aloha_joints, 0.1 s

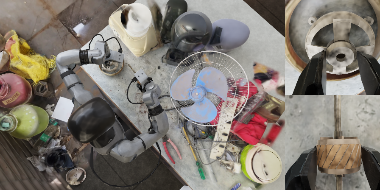R joints -75 -21 48 -2 27 71 42, 280 68 40, 6 54 -84, 100 -7 3, 50. L joints -70 94 -61 -23 -23 74 -70, 217 269 47, -2 -3 -100, -78 -62 3, 36. Camera 150 -93 938, 9 11 -99, 75 -66 -1
[-1.227, 1.640, -1.060, -0.405, -0.399, 1.288, -1.223, 0.45, -1.304, -0.367, 0.829, -0.042, 0.472, 1.246, 0.739, 0.63]

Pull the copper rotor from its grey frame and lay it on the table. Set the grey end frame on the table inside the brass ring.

[-1.201, 1.627, -1.038, -0.394, -0.427, 1.286, -1.166, 0.24, -1.292, -0.366, 0.856, -0.032, 0.445, 1.205, 0.725, 0.44]
